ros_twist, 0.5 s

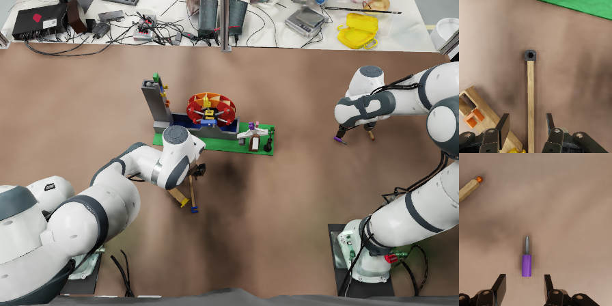R 434 -500 72, -5 -9 -99, -88 47 0, 47. L 210 136 69, 2 0 -100, 18 -98 0, 48. Camera -186 -5 1092, 45 -1 -90, 1 -100 2

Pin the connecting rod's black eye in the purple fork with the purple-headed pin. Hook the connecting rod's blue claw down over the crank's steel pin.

right_twist: {linear: {x: -0.002, y: -0.005, z: -0.050}, angular: {x: 0.00, y: 0.00, z: 0.00}}
right_gripper: {position: 0.047}
left_twist: {linear: {x: 0.001, y: 0.000, z: -0.053}, angular: {x: 0.00, y: 0.03, z: -0.01}}
left_gripper: {position: 0.048}
